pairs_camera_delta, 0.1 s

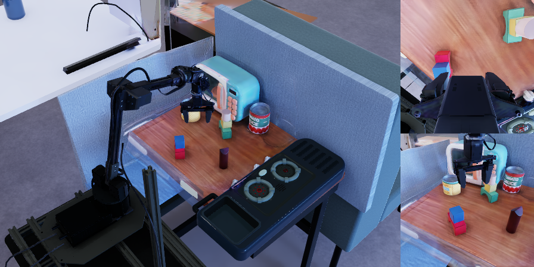R -9 -49 1443, 0 75 66, 100 -2 2, 56. Camera 1058, -1 -74 -67

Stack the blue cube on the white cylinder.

position x=-34 y=+12 z=-1 rotation rx=+0.1 ry=-1.1 rz=-1.4
